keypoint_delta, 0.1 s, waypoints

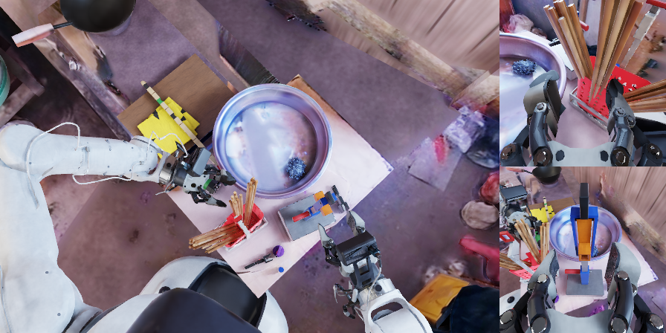R 179 851 81, -39 26 88, 91 0 40, 62. L -57 1024 167, 93 11 -35, -33 -17 -93, 55. Camera 1176, 0 97 23, 100 0 0

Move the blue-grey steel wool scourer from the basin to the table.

R500500500504499501496501497 L528486519496533499492539509
